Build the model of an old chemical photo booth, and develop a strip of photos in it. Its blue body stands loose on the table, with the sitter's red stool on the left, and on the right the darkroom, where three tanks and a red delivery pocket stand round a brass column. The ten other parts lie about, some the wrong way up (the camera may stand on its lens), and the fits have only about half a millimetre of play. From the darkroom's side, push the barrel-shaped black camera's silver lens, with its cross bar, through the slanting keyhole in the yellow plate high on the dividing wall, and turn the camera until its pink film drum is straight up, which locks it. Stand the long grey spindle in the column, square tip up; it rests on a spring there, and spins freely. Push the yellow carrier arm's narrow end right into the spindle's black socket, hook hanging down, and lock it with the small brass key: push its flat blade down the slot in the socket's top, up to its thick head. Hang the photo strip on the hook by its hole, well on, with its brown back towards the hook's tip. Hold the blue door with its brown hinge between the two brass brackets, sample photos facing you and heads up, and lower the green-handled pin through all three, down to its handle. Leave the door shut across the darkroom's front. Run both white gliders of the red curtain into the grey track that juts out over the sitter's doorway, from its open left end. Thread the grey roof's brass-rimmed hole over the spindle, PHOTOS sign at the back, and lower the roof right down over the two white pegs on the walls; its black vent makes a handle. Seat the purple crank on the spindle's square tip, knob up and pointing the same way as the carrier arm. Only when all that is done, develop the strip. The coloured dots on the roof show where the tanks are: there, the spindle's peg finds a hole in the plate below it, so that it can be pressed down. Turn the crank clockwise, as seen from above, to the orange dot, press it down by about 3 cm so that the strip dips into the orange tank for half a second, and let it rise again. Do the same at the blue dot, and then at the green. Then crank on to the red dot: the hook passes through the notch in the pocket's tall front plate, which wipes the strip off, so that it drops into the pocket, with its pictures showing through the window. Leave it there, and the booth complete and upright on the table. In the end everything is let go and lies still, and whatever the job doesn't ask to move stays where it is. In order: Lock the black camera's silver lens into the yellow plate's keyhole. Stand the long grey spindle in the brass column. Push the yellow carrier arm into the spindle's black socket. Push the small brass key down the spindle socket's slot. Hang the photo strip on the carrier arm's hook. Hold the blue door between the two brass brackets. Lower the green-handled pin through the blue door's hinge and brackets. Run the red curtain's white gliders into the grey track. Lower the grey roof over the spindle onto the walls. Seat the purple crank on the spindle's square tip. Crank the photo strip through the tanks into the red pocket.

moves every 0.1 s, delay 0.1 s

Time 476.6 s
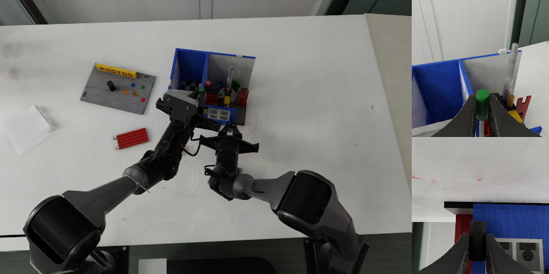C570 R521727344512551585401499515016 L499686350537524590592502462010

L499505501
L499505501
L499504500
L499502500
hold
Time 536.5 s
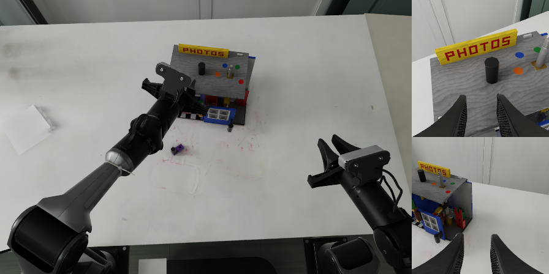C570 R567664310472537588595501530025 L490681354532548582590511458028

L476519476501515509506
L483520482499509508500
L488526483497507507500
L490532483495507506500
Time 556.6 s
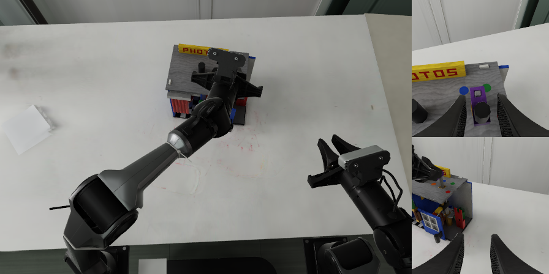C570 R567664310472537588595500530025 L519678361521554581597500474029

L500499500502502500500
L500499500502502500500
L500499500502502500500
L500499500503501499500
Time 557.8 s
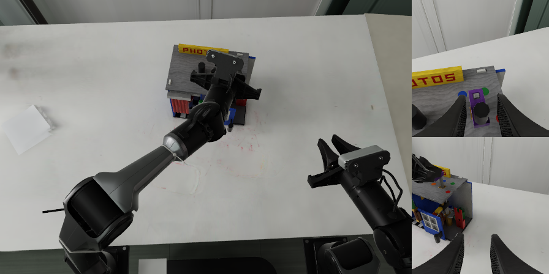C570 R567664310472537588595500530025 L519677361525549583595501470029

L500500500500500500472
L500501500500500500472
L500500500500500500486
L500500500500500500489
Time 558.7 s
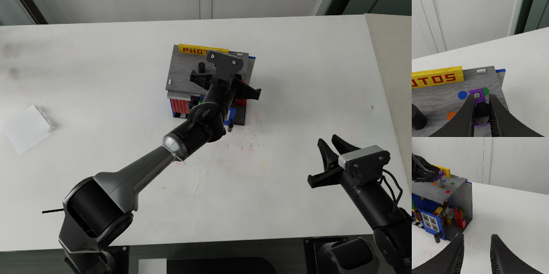C570 R567664310472537588595500530025 L518677361526549583595501470013

L499497501
L498497501
L498496500
L498496500
L498496500
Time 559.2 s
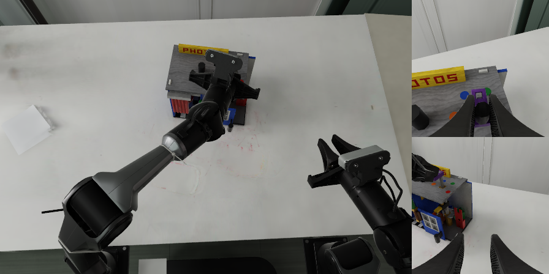C570 R567664310472537588595500530025 L518677361525549583595501470013

L497497501
L496499501
L495500502
L494500503
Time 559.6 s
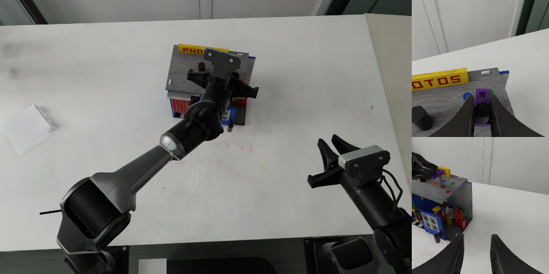C570 R567664310472537588595500530025 L517676362525549583596501470013

L495500504
L495500505
L496500505
L497500506
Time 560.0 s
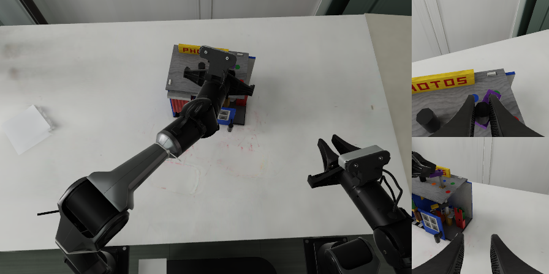C570 R567664310472537588595500530025 L515676363525549584596501471013

L498500505
L499500505
L499500506
L499500507
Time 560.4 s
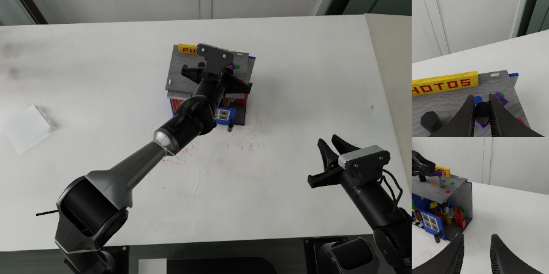C570 R567664310472537588595500530025 L513676364526549583595501470013

L499500507
L500500506
L500500506
L501500506
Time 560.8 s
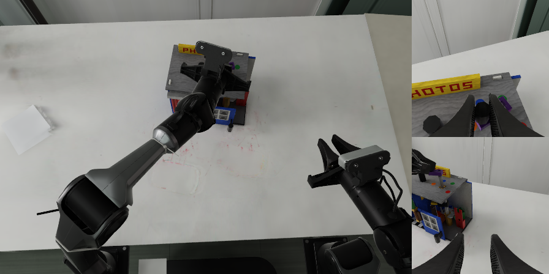C570 R567664310472537588595500530025 L513676366526549583595501470013

L501501506
L501501506
L501501505
L501501504
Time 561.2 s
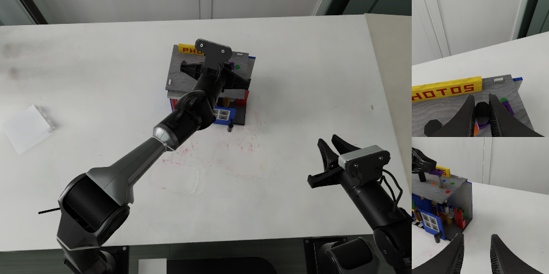C570 R567664310472537588595500530025 L513676367526549583595501470013

L501501503
L501501502
L501501502
L501501502
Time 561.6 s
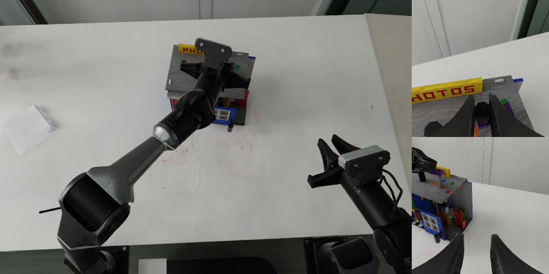C570 R567664310472537588595500530025 L513676367526549583595501470013

hold
hold
hold
hold
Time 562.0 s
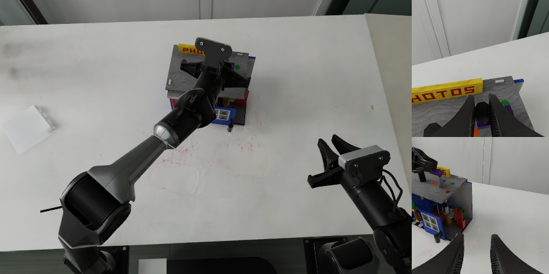C570 R567664310472537588595500530025 L513676368526549583595501470013

hold
L500501499
L500503500
L500505500
L500505499
L500507499
L501508499
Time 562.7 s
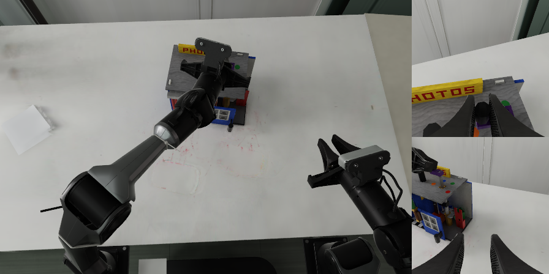C570 R567664310472537588595500530025 L513677368525549583596500471013

L501511499
L501514499
L500517499
L500519498
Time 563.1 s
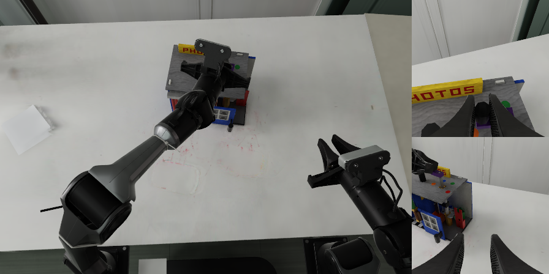C570 R567664310472537588595500530025 L513678368526548584596500471013

L500518498
L500517498
L500517498
L500517498
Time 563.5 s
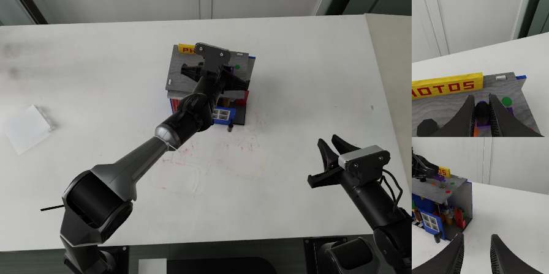C570 R567664310472537588595500530025 L513680368526548584596499471013

L500516498
L500513498
L500511498
L500510498
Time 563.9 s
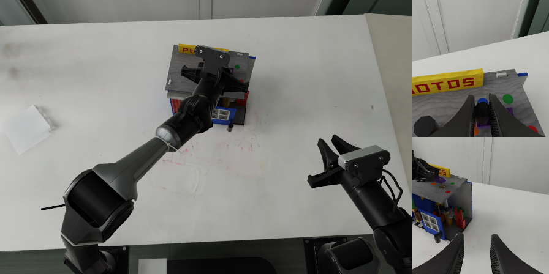C570 R567664310472537588595500530025 L513682368526548584596499471013

L500510498
L500510498
L500509498
L499506498
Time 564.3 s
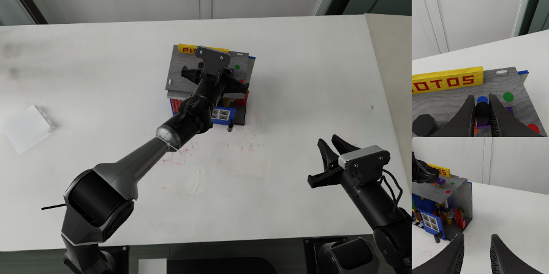C570 R567664310472537588595500530025 L513684368526548584596500470013

L499503499
hold
hold
hold
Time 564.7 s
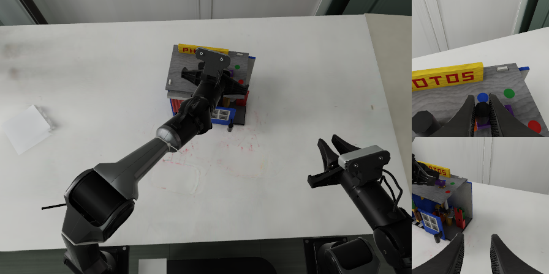C570 R567664310472537588595500530025 L513685368526549583595501470013

L499494500
L499488500
L500483500
L500478500
L499475500
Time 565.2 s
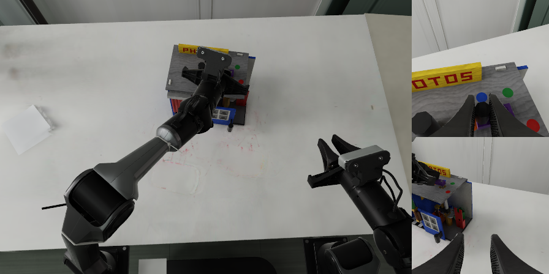C570 R567664310472537588595500530025 L513684368526550583595502469013

L499474500
L499478500
L499481501
L499485501
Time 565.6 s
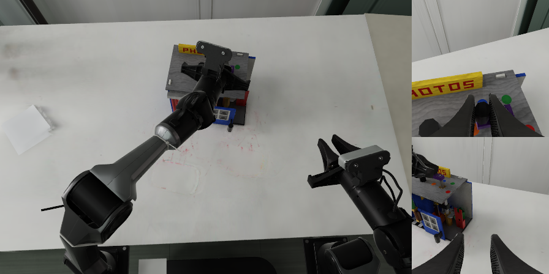C570 R567664310472537588595500530025 L513679368526550583595502470013

L499487500
L499489500
L499489500
L499489500
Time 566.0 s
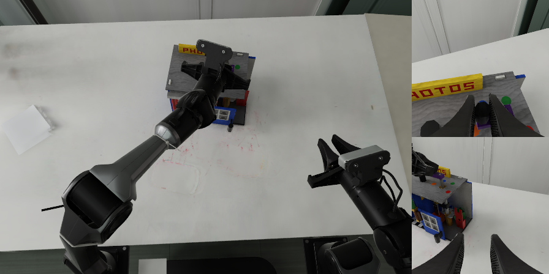C570 R567664310472537588595500530025 L513679368525550583595502470013

L499489500
L499490500
L499493500
L500497500
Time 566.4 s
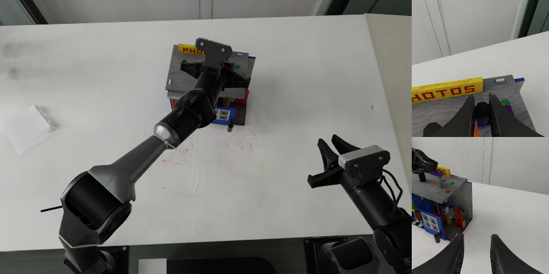C570 R567664310472537588595500530025 L513677368525550583595501470013

L500497500
L500497500
L500497500
L500497500
L500498500
hold
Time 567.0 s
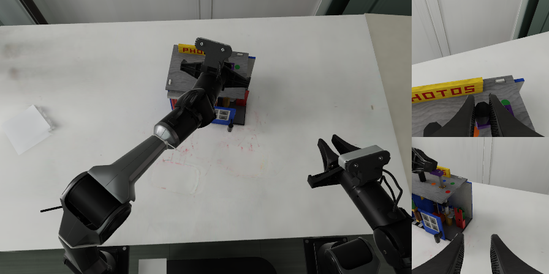C570 R567664310472537588595500530025 L513676368525550583596501470013

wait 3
L500500501
L500501502
L500501502
L501501502
L502502503
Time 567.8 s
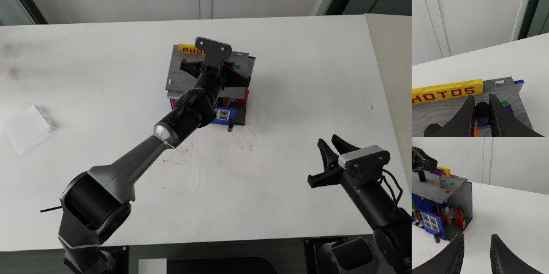C570 R567664310472537588595500530025 L513676368525549583596501471013

L502503503
L502505503
L502507503
L502508504
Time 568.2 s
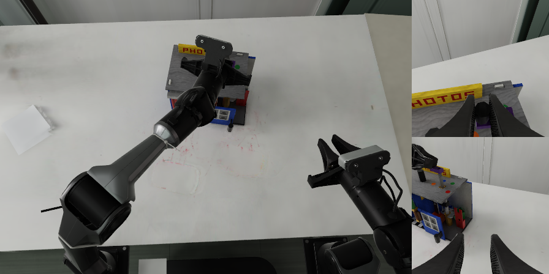C570 R567664310472537588595500530025 L513674368526548584595501470013

L502507504
L502508504
L502508504
L502508504
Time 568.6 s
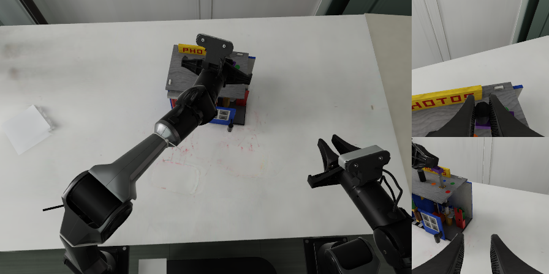C570 R567664310472537588595500530025 L514674369526548584595501470013

L503508504
L503508504
L503508504
L503508503
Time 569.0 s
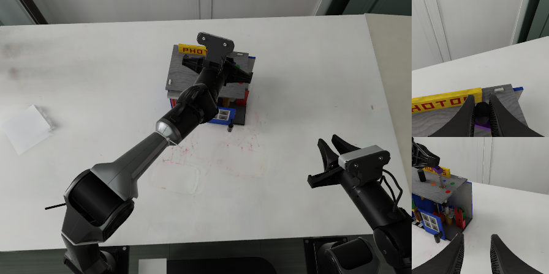C570 R567664310472537588595500530025 L514674370525548584595501470013

L503508503
L503508503
L503508503
L503508503
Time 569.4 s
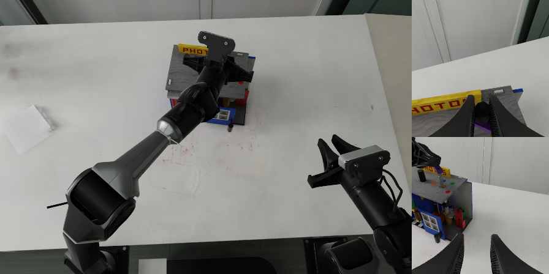C570 R567664310472537588595500530025 L514674371525548584595501470013

L503508503
L503508503
L503508503
L504508503
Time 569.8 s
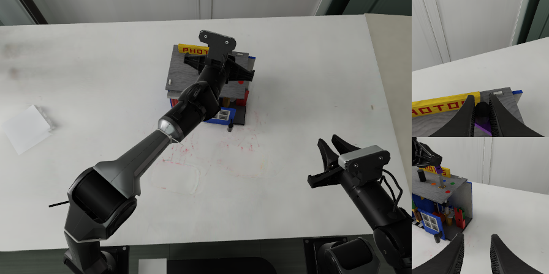C570 R567664310472537588595500530025 L515674371526548584595501470013

L504509502
L504509502
L504508502
L504508502
